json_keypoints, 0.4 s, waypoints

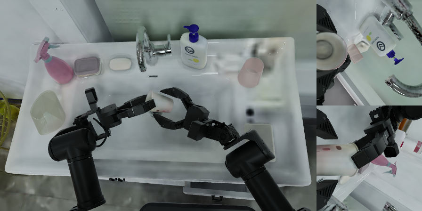R 471 133 37, 44 88 -19, 83 -31 47, 81. L 473 153 58, 40 -91 -6, -56 -30 77, 72. Camera 153 5 866, 35 14 -93, 5 -99 -14
{"right": {"points": [418.9, 27.3, 60.0, 429.6, 148.4, 13.4, 513.0, 117.3, 61.0]}, "left": {"points": [425.0, 262.2, 65.3, 447.5, 138.9, 93.4, 499.3, 166.4, 22.8]}}

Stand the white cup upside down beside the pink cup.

{"right": {"points": [421.5, 25.4, 59.5, 435.4, 145.3, 14.7, 512.5, 116.5, 58.7]}, "left": {"points": [424.9, 261.7, 65.6, 447.8, 138.6, 93.5, 499.4, 166.0, 23.8]}}
